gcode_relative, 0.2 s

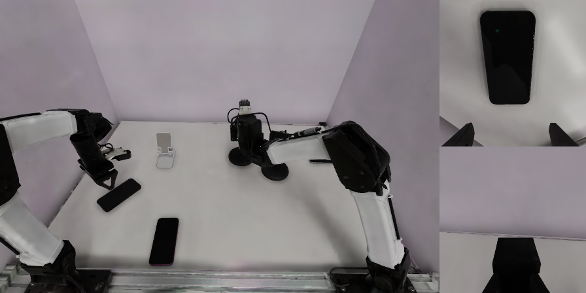R 506 -76 196, 99 2 -15, 3 -100 5, 25. L 277 394 107, -2 1 -100, -62 -78 1, 69. Camera -175 8 661, 75 0 -66, 1 -100 1

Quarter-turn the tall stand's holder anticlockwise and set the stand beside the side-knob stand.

T1 G91 G1 X0.0 Y0.0 Z0.0 A0.0 B0.0 C0.0 S18.1
T2 G91 G1 X0.4 Y-0.1 Z-1.8 A0.0 B0.0 C0.0 S72.4
